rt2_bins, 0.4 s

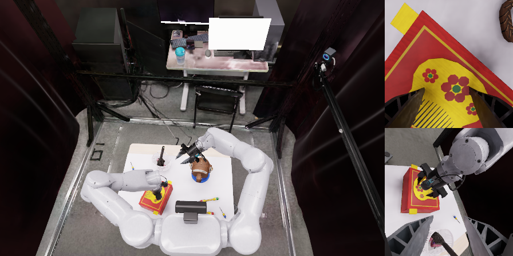R 399 86 383, -31 76 -58, 37 65 66, 39. L 279 232 134, 0 0 -100, -93 -36 0, 57. Camera -105 -16 1518, 54 3 -84, 4 -100 -1

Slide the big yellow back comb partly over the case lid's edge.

0 128 128 128 128 128 128 126 123 156 138 128 128 128 67
